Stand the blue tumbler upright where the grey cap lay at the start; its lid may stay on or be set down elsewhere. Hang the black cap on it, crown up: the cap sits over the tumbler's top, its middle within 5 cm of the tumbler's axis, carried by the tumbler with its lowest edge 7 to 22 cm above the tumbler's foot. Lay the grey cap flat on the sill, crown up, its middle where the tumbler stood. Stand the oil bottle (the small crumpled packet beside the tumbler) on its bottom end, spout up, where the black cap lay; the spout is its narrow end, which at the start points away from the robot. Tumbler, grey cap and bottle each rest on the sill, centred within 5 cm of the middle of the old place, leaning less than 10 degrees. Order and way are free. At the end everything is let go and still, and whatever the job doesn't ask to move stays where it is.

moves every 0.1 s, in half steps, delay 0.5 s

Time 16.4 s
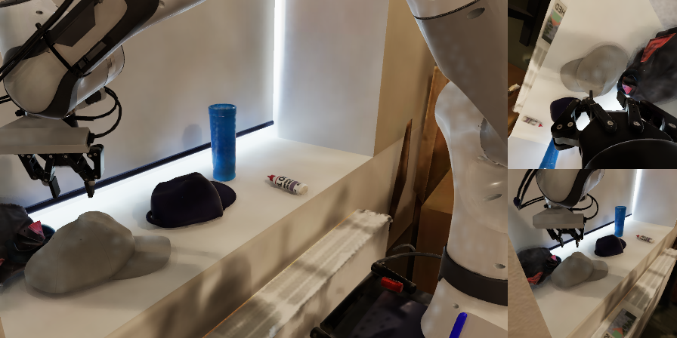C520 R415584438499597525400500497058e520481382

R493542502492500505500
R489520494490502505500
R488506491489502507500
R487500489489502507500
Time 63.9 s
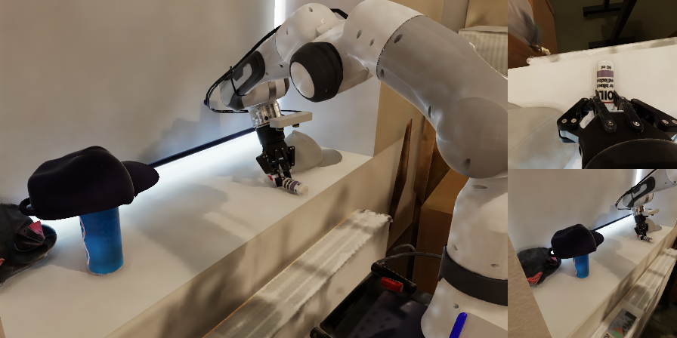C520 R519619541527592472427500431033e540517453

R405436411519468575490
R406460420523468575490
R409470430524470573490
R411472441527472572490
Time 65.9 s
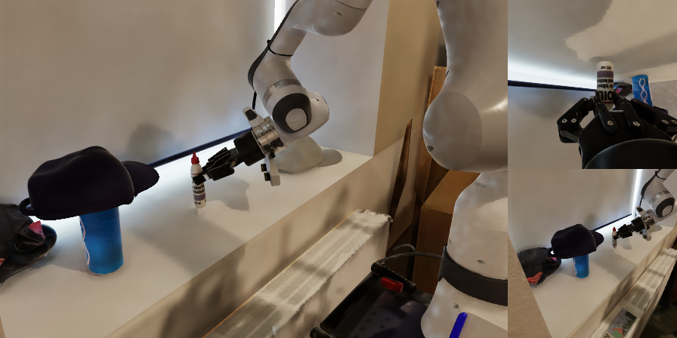C520 R462602498413547489511497401033e557480440

R477476556503510516490
R477476556503508516490
R477476556503508516490
R481492551501508513490
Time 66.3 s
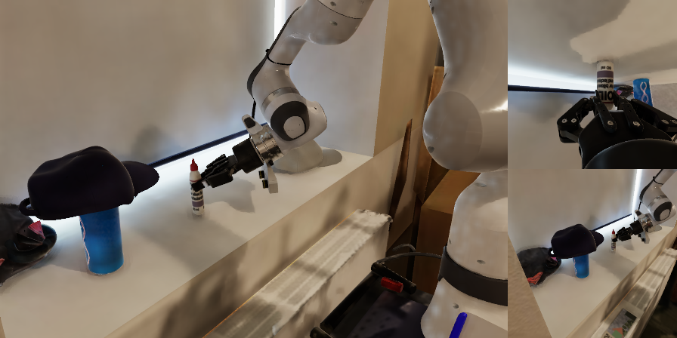C520 R461604499412547489511498401033e556483443

R485508541503506510490
R490512526502502507490
R491508514
R490498509
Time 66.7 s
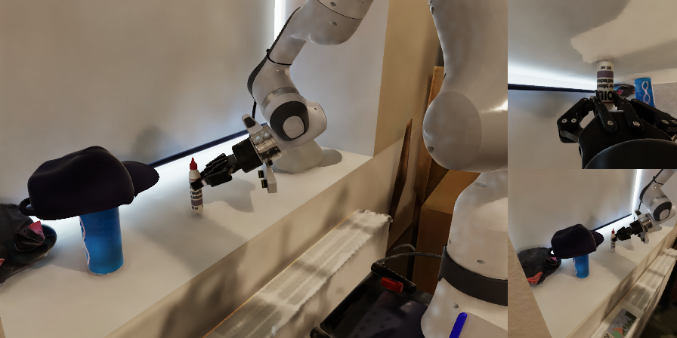C520 R459603501411545491510498400033e557483444

R491492507
R493490508
R495492507
R495492507
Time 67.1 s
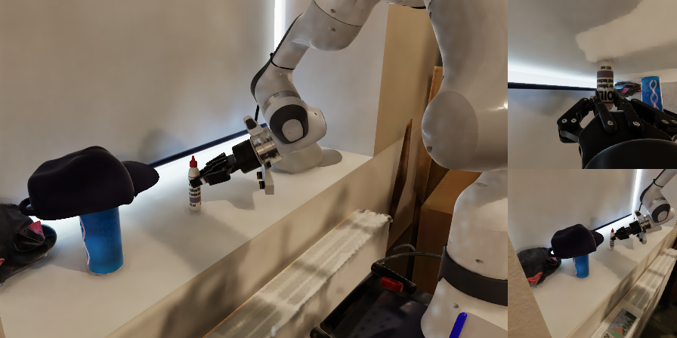C520 R459605505409541493508499400033e557486446

R499496504
hold
hold
hold
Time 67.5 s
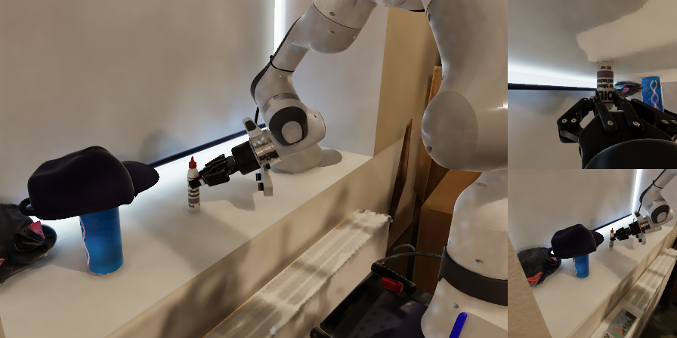C520 R458604506409540492508499400033e557487447

R500500500500500500540
R501500498500500500540
R501500498500500500540
R501500498501500498533
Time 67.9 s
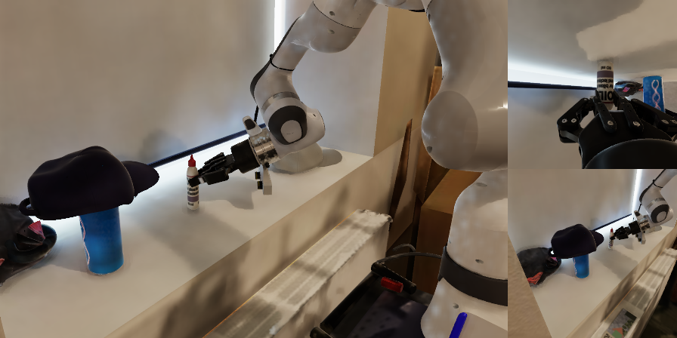C520 R458604506409540493508500400033e557487447

R501500498501500498521
R501500498501500498510
hold
hold
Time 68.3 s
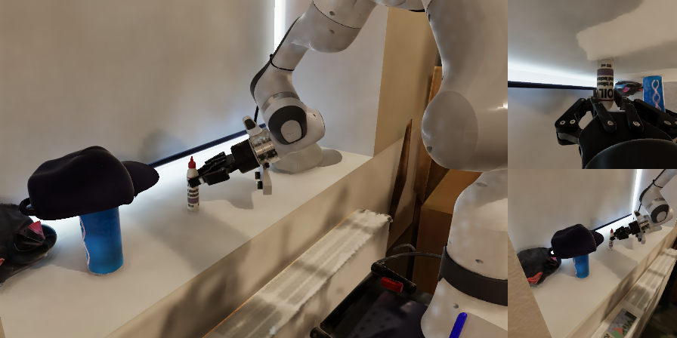C520 R458604506409540493508500400054e557487447

hold
hold
hold
hold
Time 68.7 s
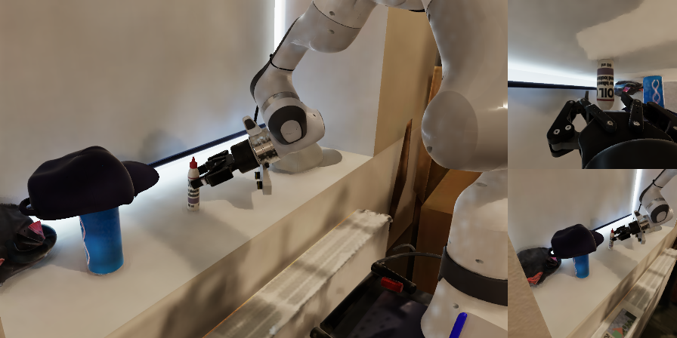C520 R458604506409540493508500400075e557487447

hold
R523492500
R544484502
R584468504
R619452502
R625430496
R620412487
R589416480496494500500
R562428472494494498500
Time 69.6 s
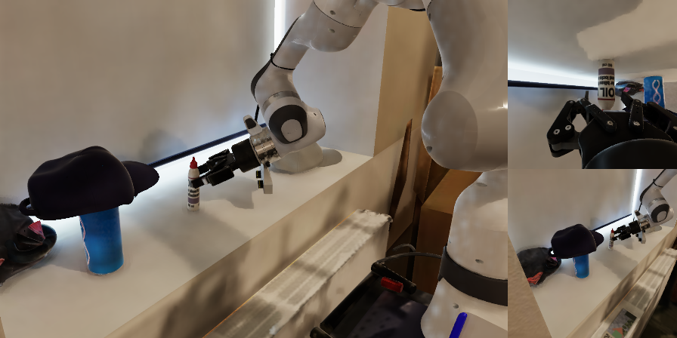C520 R460603508409541495506501400075e559485446

R537456469493494497500
R522480470491494497500
R515494471491494497500
R514502475491494497500
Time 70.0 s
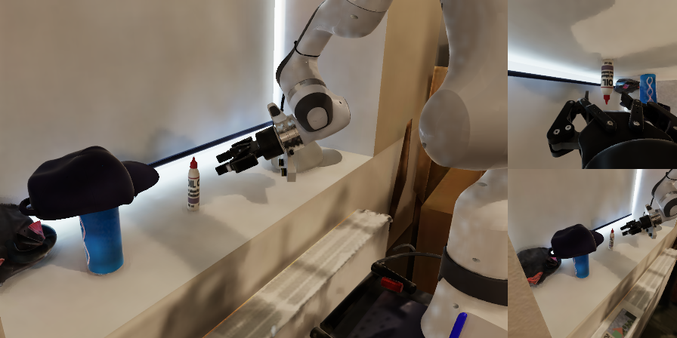C520 R476593512408540497505503400075e565479442

R512502479493494497500
R511500481492494499500
R511498487494496500500
R509496493
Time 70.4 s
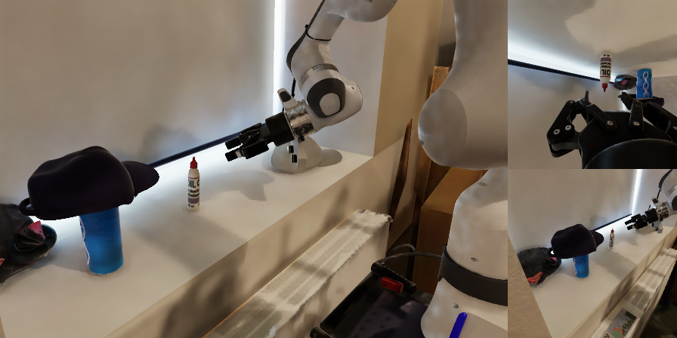C520 R479587510408540497505503400075e567474438

R506496496
R503496497
hold
hold
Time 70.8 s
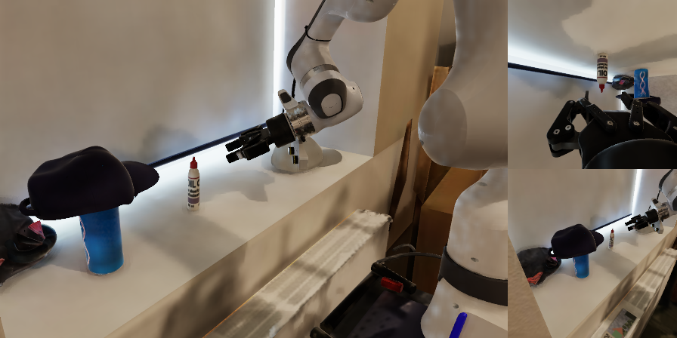C520 R480588508409540494507500400075e568474437

hold
hold
hold
hold
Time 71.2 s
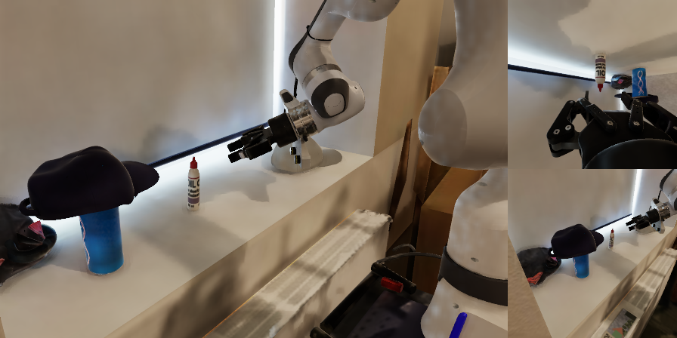C520 R480587508409540493507499400075e568473437

hold
hold
hold
hold
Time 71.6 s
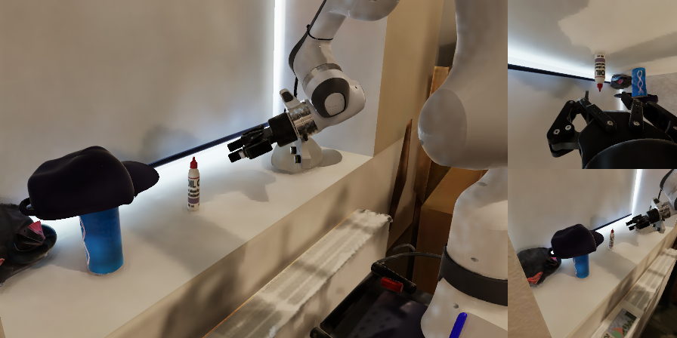C520 R481587508409540493507499400075e568473437

hold
hold
hold
hold
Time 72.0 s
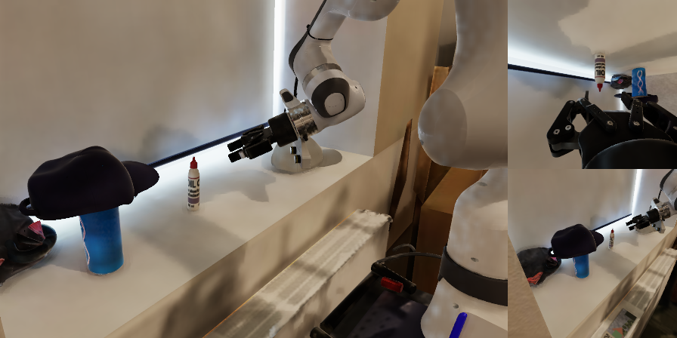C520 R481587508409540493507499400075e568473437

hold
hold
hold
hold
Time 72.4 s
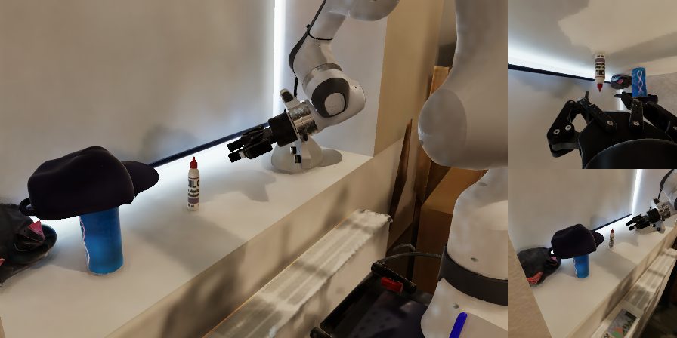C520 R481587508409540493507499400075e568473437

done
